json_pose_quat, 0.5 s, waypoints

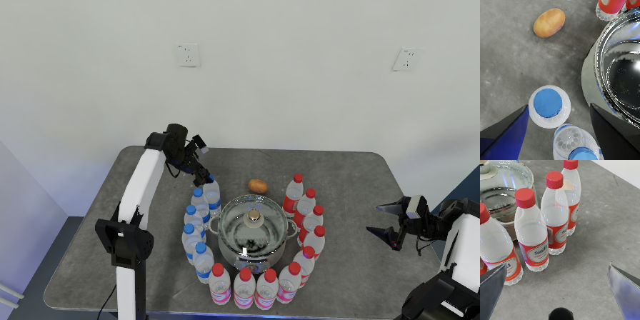R 321 -358 256, 48 69 -55, 81 -58 -1, 87. L 460 166 249, 28 -48 -83, -84 -55 3, 53. Camera -89 26 890, 70 3 -71, 6 -100 1
{"right": {"position": [0.321, -0.358, 0.256], "rotation": [0.222, -0.782, -0.401, -0.422], "gripper": 0.087}, "left": {"position": [0.460, 0.166, 0.249], "rotation": [0.153, 0.844, -0.450, 0.249], "gripper": 0.053}}

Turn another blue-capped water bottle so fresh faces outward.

{"right": {"gripper": 0.088}, "left": {"position": [0.478, 0.165, 0.243], "rotation": [0.150, 0.848, -0.438, 0.257], "gripper": 0.054}}
